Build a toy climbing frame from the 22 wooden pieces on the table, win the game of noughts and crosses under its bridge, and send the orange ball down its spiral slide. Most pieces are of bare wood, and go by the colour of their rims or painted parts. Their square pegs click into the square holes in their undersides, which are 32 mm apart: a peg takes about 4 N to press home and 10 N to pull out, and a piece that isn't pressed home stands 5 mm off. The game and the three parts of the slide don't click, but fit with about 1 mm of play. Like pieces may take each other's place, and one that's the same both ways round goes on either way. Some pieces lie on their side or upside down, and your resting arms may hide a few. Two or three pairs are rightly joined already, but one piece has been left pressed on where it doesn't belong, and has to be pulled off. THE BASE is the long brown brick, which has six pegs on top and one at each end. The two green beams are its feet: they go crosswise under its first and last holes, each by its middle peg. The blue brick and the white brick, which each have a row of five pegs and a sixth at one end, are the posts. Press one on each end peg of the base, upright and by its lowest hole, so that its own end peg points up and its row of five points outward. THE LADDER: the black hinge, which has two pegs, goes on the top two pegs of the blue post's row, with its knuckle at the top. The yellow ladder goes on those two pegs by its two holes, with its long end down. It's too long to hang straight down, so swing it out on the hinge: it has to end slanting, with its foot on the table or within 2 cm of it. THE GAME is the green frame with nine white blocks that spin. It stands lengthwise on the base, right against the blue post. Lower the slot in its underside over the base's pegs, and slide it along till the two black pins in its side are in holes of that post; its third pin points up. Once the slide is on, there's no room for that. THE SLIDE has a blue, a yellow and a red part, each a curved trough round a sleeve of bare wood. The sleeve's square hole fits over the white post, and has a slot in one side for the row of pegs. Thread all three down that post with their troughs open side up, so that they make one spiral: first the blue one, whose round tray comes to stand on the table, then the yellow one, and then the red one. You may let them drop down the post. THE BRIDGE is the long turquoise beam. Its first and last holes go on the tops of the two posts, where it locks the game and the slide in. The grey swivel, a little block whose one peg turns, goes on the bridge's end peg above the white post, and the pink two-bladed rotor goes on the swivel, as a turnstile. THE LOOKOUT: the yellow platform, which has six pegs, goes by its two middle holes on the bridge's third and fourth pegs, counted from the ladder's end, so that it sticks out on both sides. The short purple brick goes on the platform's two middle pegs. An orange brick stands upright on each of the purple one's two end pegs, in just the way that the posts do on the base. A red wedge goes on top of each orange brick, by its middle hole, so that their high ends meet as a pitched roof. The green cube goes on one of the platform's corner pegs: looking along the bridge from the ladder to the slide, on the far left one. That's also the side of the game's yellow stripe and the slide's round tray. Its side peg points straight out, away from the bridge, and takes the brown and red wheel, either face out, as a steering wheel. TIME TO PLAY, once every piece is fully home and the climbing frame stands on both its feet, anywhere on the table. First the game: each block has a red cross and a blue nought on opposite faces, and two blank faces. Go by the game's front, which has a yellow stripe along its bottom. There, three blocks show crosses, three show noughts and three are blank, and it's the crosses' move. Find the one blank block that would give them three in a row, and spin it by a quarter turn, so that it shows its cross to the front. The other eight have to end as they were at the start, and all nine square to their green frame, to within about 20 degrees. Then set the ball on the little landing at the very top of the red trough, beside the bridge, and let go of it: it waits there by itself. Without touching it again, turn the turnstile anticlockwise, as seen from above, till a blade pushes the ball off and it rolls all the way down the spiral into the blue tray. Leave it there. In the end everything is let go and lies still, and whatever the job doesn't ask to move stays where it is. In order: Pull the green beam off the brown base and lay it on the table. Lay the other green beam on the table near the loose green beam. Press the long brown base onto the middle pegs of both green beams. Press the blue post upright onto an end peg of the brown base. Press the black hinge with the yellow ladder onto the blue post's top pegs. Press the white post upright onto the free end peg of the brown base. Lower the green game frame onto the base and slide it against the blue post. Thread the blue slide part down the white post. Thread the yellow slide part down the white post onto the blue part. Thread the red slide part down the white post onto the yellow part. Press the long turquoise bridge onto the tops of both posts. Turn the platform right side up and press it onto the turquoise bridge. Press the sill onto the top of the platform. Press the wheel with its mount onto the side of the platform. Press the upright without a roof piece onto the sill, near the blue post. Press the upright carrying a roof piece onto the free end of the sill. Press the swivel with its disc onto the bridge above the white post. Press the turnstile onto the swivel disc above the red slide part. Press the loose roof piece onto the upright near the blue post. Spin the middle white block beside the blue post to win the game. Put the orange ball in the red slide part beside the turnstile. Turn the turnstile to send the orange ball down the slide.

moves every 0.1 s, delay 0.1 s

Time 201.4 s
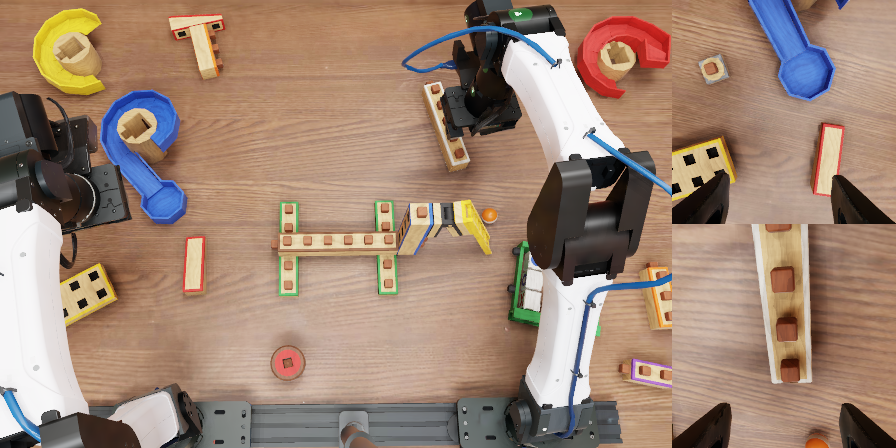C572 R550704353497600497598504520052 L422676313497595530597496524049

R500509504501495497500 L490490492501493503500
R501512501500497498500 L494491495501495502500
R501515498498498498500 L495491495501495502500
R501518495497498498500 L495491496501496501500
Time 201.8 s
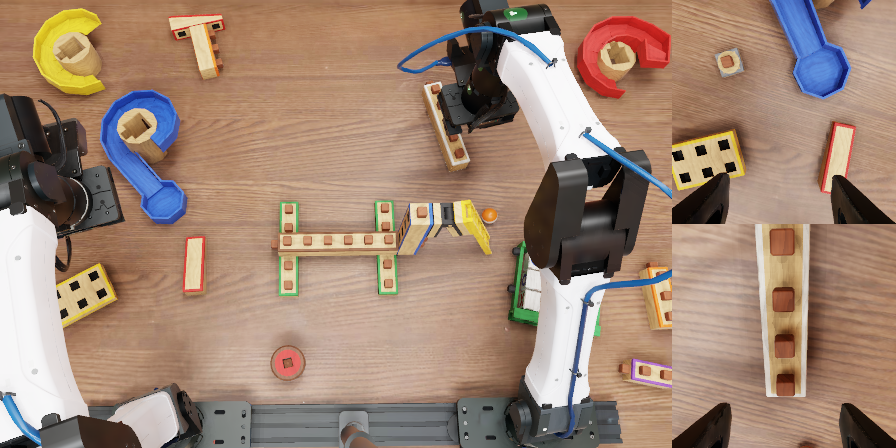C572 R550704356499600501597501525052 L420676312494596529596498528049

R501521493496499498500 L495492496501496501500
R501522491495499498500 L496493497502497501500
R501520491495499498500 L498496498
R500517492496499498500 L499498499
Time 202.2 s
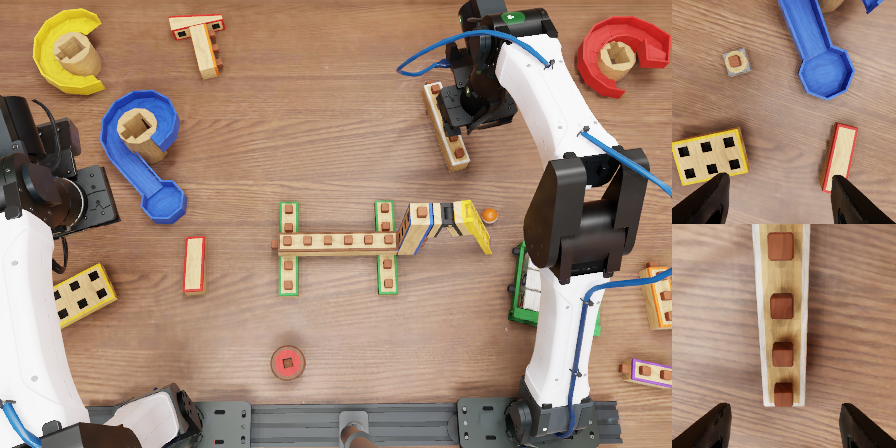C572 R550707356499600501597501525052 L418674311492595530595498531049

R500515492496499498500
R500513492496499498500
R501513493496499499500
R501513493496499499500
R501512493496499499500
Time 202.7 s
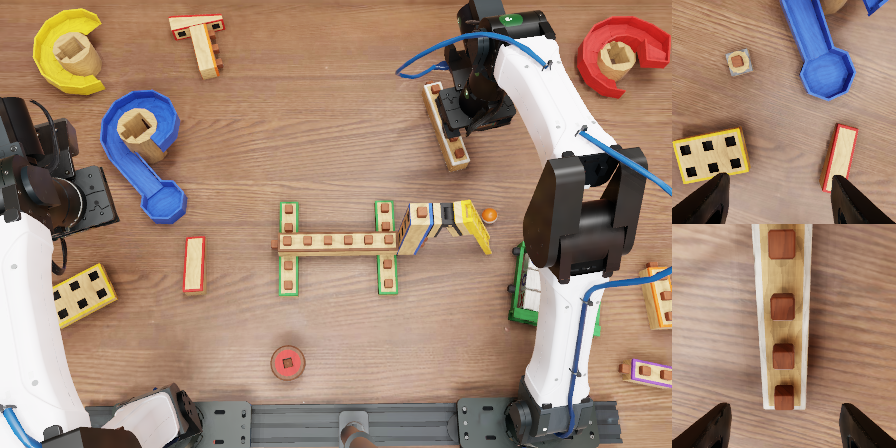C572 R550708356499600501597500526052 L418674311492595530595498531049

R501511494497499499500
R500507496
R500503498
hold
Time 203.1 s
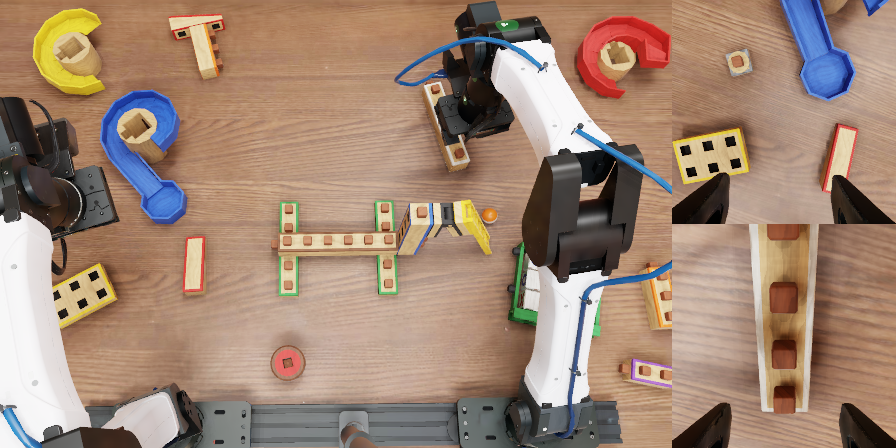C572 R550711354500600498596500526052 L418674311492595530595498531049

hold
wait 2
R500510501
R499519502
R500519499
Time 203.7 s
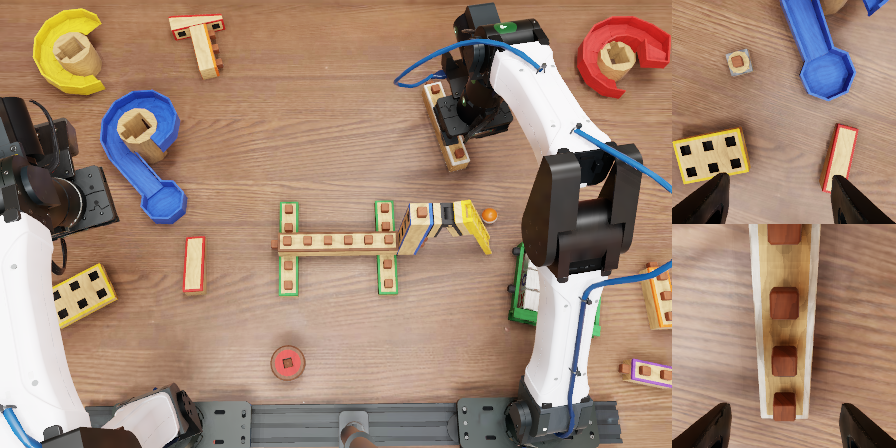C572 R550712355500600499596500527053 L418674311492595530595498531049

R500519497
R500517498
R500515500
R500511498
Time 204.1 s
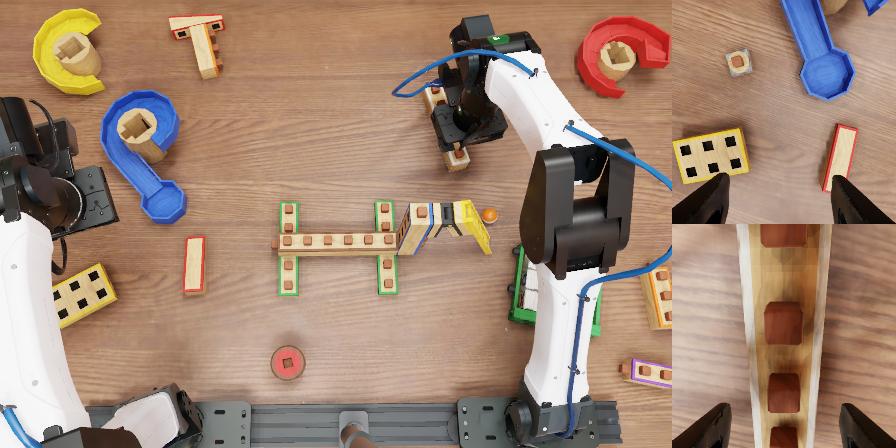C572 R550718355500600499596500527053 L418674311492595530595498531049

R500509499
R500508499
R500510500
R500511498
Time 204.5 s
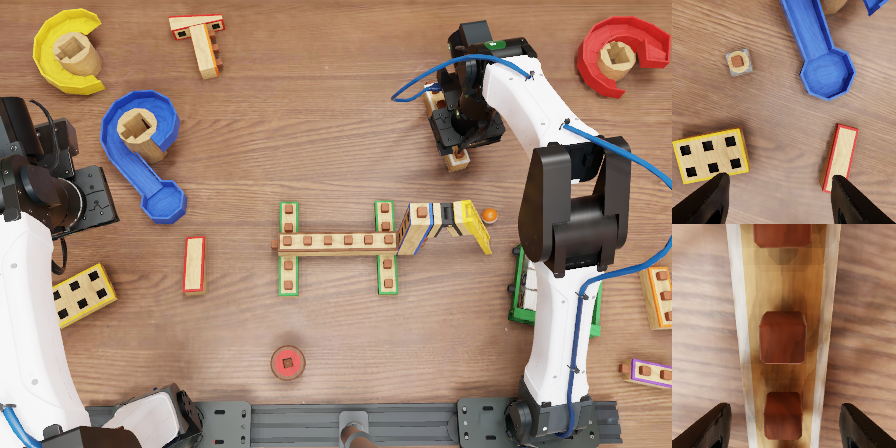C572 R550721355500600499596500527053 L418674311492595530595498531049

R500511499
R500509499
R500506499
R500503499
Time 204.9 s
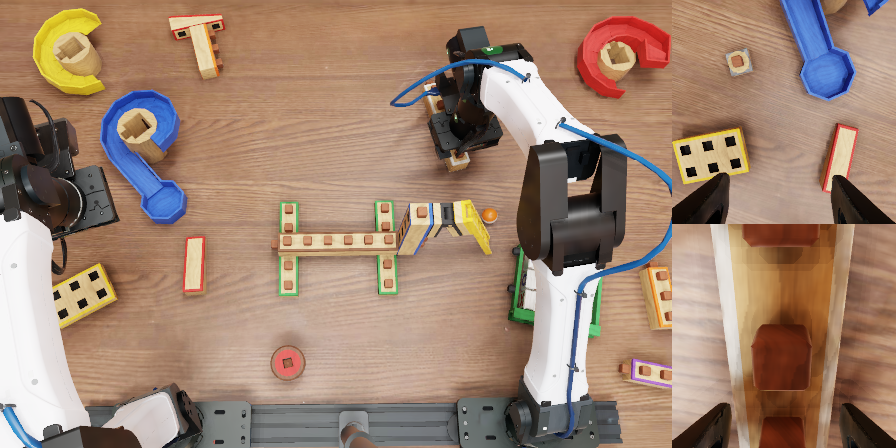C572 R550724355500600499596500527053 L418674311492595530595498531049

hold
hold
hold
R500501500500500500460
R500501500500500500460
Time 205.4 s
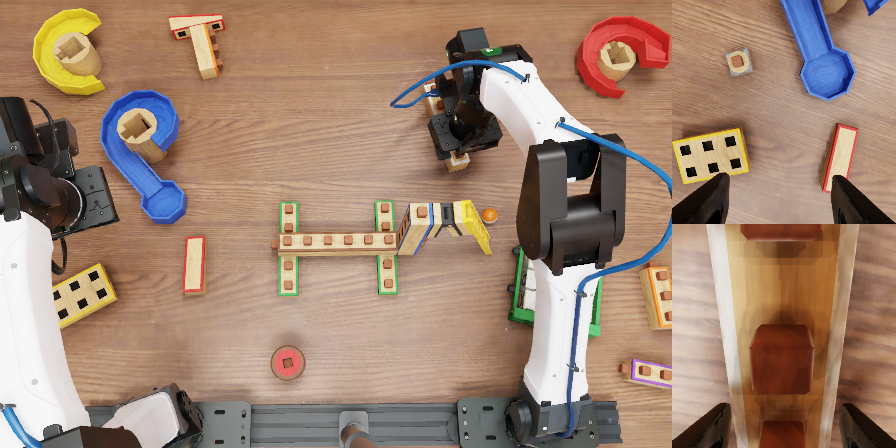C572 R550725354500600498596500527042 L418674311492595530595498531049

R500500500500500500469
R500500500500500500470
R500500500500500500470
hold
